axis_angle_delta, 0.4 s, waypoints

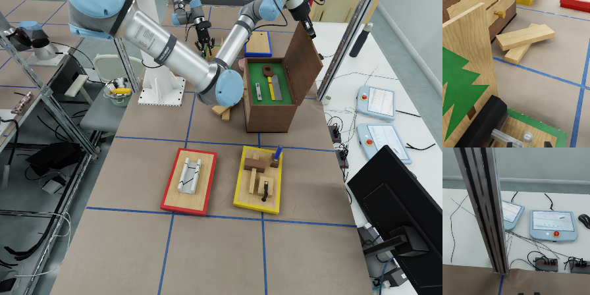R 782 -102 460, 64 5 -77, 7 -100 0, 14. L 265 232 125, 29 -65 -71, -91 -41 0, 36. Camera 415 -1131 1006, -2 57 -82, 100 5 1

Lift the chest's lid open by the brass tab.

right position: 0.7 0.2 0.1; rotation: 0.14 -0.68 0.72 0.2; gripper: 0.0
left position: 0.0 0.0 0.0; rotation: 0.57 -0.80 -0.19 0.5; gripper: 3.6
